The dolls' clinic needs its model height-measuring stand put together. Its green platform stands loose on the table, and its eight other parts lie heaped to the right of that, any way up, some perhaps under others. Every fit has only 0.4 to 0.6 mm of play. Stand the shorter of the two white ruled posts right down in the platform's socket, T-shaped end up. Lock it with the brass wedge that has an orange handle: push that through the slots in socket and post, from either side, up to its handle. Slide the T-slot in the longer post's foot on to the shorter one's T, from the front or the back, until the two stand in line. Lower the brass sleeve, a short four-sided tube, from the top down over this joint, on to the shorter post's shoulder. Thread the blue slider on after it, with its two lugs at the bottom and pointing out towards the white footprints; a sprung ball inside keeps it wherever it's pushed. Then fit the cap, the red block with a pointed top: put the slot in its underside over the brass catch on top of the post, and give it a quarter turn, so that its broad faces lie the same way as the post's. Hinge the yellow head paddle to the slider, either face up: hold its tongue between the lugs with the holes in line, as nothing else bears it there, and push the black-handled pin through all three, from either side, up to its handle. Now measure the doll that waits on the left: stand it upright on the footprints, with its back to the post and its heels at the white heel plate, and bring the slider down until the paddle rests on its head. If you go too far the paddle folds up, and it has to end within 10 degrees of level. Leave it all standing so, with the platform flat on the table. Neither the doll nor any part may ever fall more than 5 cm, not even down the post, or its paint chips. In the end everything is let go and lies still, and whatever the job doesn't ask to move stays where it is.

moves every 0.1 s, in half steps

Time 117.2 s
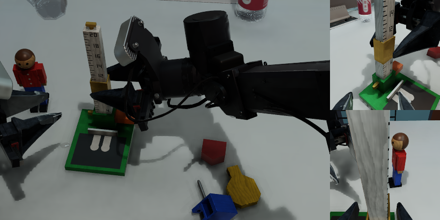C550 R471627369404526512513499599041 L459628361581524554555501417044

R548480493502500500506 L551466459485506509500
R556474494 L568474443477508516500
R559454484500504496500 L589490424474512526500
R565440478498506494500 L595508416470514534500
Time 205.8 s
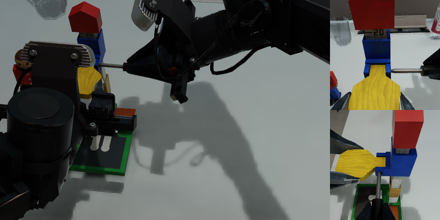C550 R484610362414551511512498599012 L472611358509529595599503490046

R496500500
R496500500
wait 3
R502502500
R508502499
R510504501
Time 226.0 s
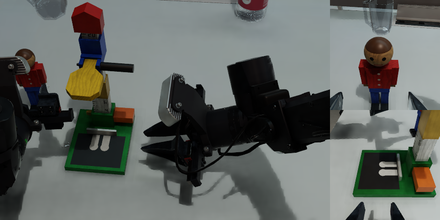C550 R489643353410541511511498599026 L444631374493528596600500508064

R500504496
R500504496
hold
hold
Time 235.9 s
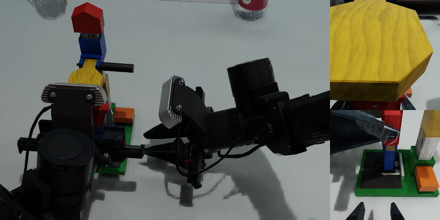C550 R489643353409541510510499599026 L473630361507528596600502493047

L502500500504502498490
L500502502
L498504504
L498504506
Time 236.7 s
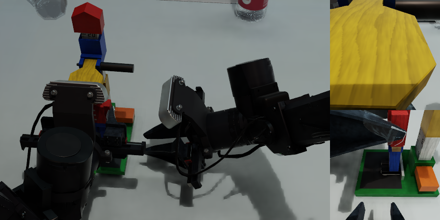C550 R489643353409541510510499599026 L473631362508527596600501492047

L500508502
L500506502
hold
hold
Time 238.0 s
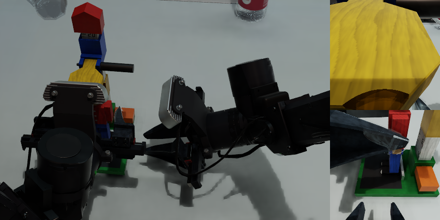C550 R489643353409541510510499599026 L473631362508526596600501492068

hold
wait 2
R507482510502500500511 L499498480
R515464521502500500511 L497496458
R522436533504500502506 L494490444
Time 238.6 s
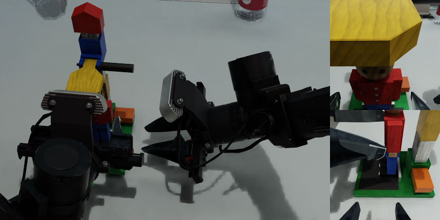C550 R490640355409541510510499599036 L473631357509527596600502490068

R529416540506500504500 L492486438
R527396542508498505500 L481478447498508494500
R527386542506498506500 L471472460495520488500
R525376538507500508500 L459462485497544482500
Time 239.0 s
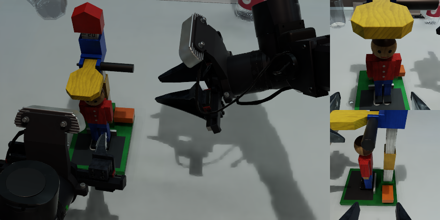C550 R496621365408537513511494599037 L468627348519528594598497481068

R520374535507500508500 L454456499499562480500
R512372531507500508500 L459448511511574483500
R508370530506498506500 L465450512521582487500
R500370524505498508500 L477452514530578492500
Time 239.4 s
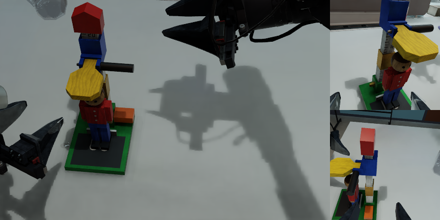C550 R498595373406532515512488599037 L456619352557519580582488444068

R491376521503498508500 L489448517536570496500
R462418508495498508500 L501456516532554500500
R435448494491498511500 L505466514526540502500
R429524485486496507500 L508482503514522503500
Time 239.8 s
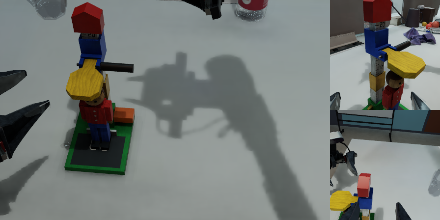C550 R489581373404526512510489599037 L456612356580507560560499420068

R443580484486500505500 L504492498506508502500
R465596490488504501500 L502496498
R480572495496504500500 L502498500
R486544499502502500500
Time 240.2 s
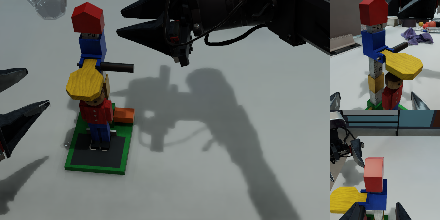C550 R482598370404526509509498600037 L456612356581507559559500419068

R490544501500504500500
R492526503
R496508506
R501496508
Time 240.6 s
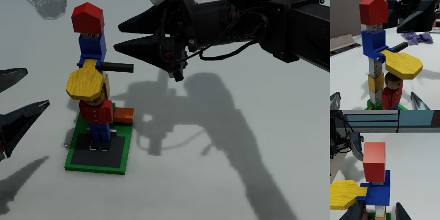C550 R481603369404526509509499600037 L456612355581507559559500419068

R500496506
R502496506
R502498506
R500498504
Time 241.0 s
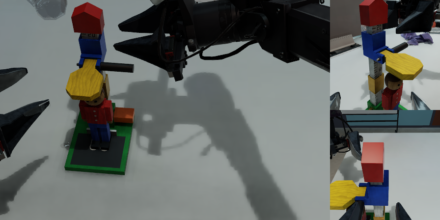C550 R481603370404526510510499599037 L456612356581506559559500419068

R500496502
hold
hold
hold
R482502501500500498500
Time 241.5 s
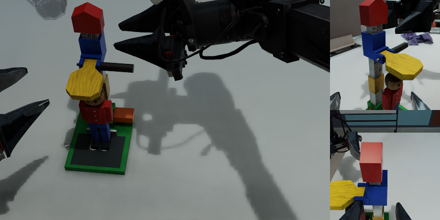C550 R481603370404527511511498599037 L456612356581506559559500419068

R462506502
R450512501498500498500
R448520501
R462516506
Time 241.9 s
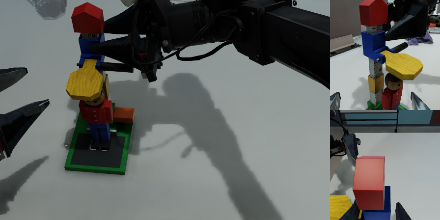C550 R472604370404528510510498599037 L456612356581506559559500419068

R474512506
R488506505
R494504502
R496504502
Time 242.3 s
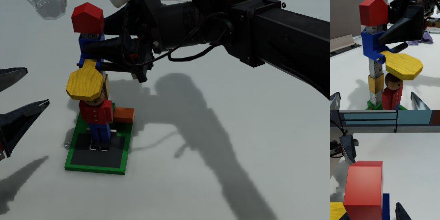C550 R470605371404528511511499599037 L456612356581506559559500419068

R498504502
R498504500
R498504500
R498504500
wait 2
R500500500502502500483
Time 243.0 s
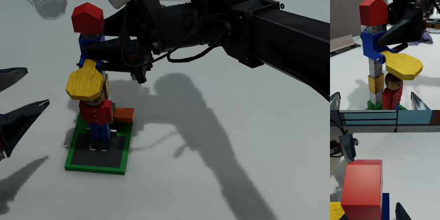C550 R470606371405528511511498599033 L456612356581506559559500419068

R500500500502502500483
R500500500500500500490
R502500500500500498494
R502500500500500498494
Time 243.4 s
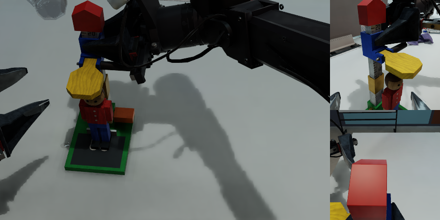C550 R470606371405528511511498599026 L456612356581506559559500419068

R500500500500500500494
R500500500500500500504
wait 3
R504504500498498500500
R508508499496496500500
R506512498
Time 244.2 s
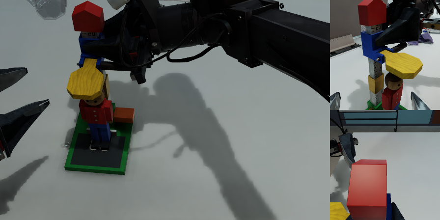C550 R470606371405528510510498599026 L456612356581506559559500419068

R502518496
R502522498
R502526498
R502530498
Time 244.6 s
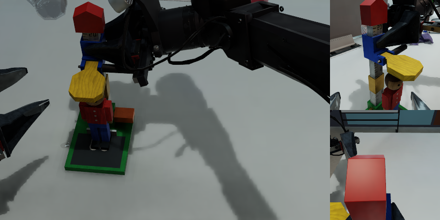C550 R470607371404527509509498600026 L456612356581506559559500419068

R502530498
R500526500
R500522500
R502518500
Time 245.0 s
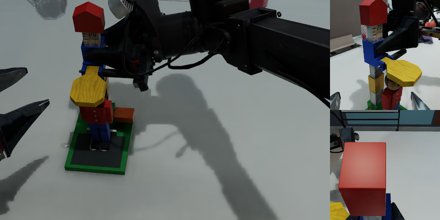C550 R470609371404527509509498600026 L456612356581506559559500419068

R502516500
R502516500
R502514500
R502514500
R502516500
R500512498
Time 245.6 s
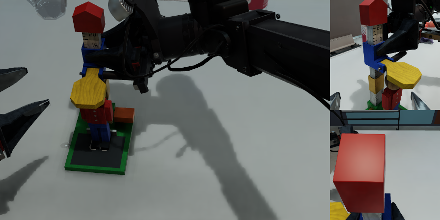C550 R470610371404527509509499600026 L456612356581506559559500419068

R500506500
R500504500
hold
hold
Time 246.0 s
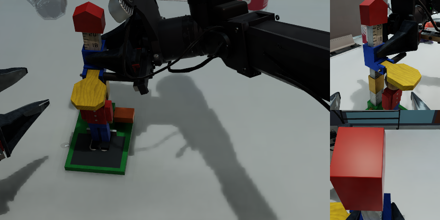C550 R470611371404528509509499600026 L456612356581506559559500419068

hold
hold
R500502498
R502504500
R502504500
R500504498
R500500498
R500498498
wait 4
R500502500
R502504500
R502506500
R500506498498500500500
R500506498
R500506500
R500500500
R500496500
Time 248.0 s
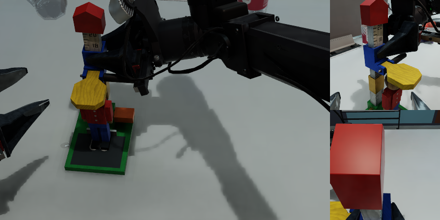C550 R470611370404528509509499600026 L456612356581506559559500419068

hold
hold
hold
hold
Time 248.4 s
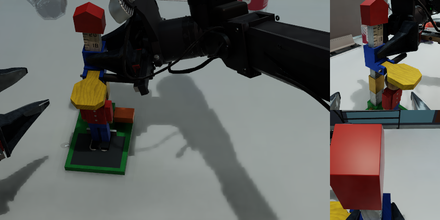C550 R470611370404528509509500600026 L456612356581506559559500419068

R500498500502500500514
R500498500502500502513
R498496500502500502508
R498492502
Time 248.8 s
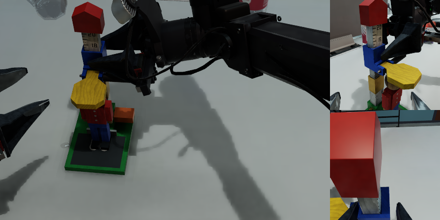C550 R471612371405528509510502599038 L456612356581506559559500419068

R498492502
R498492502
R498494500
R498496500
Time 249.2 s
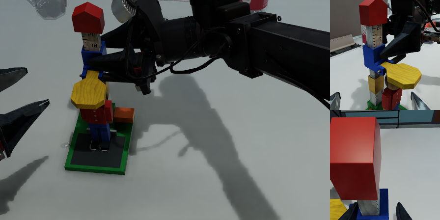C550 R471612371404528509510501600038 L456612356581506559559500419068

hold
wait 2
R514496497
R528492496
R548486495
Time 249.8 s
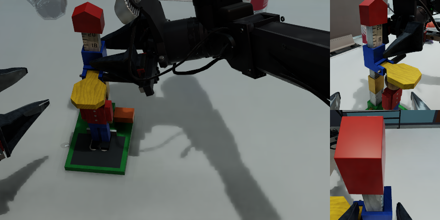C550 R473611370404527508509501600038 L456612356581506559559500419068

R560480496
R564482494
R561484490
R549488489
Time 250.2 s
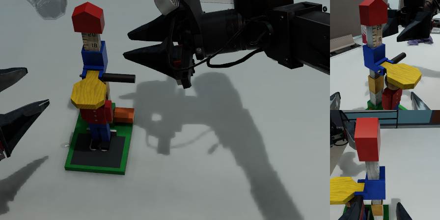C550 R485608371404527510510500599038 L456612356581506559559500419068

R537490490
R520496493
R508500493
R502500494
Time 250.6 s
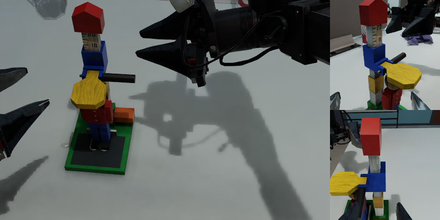C550 R488607370404527510510500599038 L456612356581506559559500419068

R502500494
R502500494
R502500494
R502498496
hold
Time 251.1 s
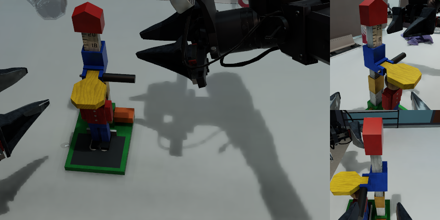C550 R489607369404527509510500600038 L456612356581506559559500419068

hold
hold
hold
hold
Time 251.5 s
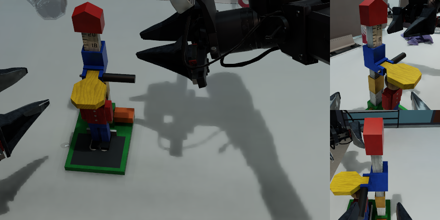C550 R489607369404527509510501600038 L456612356581506559559500419068

hold
hold
hold
hold
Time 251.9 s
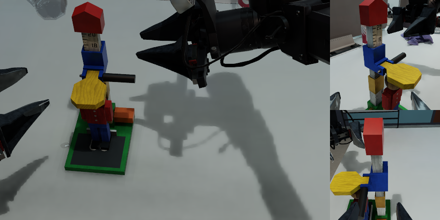C550 R489607369404527509510501600038 L456612356581506559559500419068

hold
hold
hold
hold
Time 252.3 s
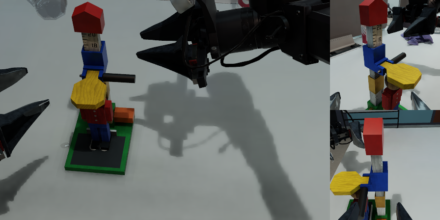C550 R489607369404527509510501600038 L456612356581506559559500419068

done
